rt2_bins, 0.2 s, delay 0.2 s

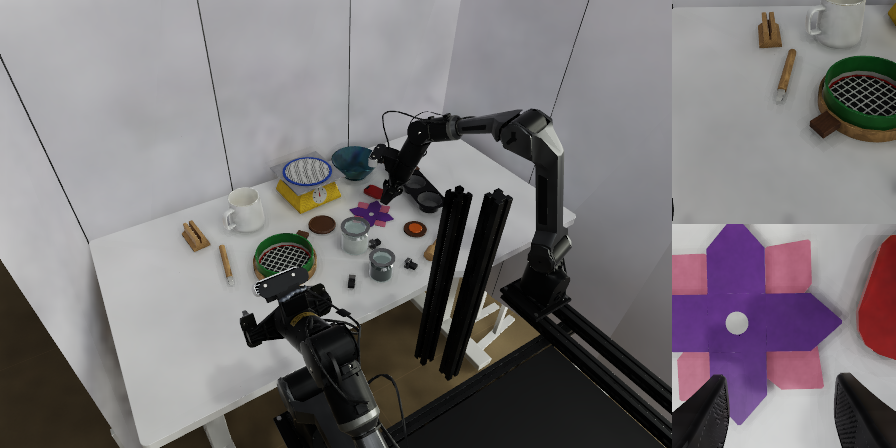R 408 -164 60, 24 24 -94, 64 -77 -4, 46. L 110 308 205, 87 -2 -48, -2 -100 0, 100. Camera -393 497 848, 64 -40 -66, -53 -85 0

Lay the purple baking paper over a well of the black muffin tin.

0 125 131 126 124 130 128 139 128 128 128 128 128 128 0
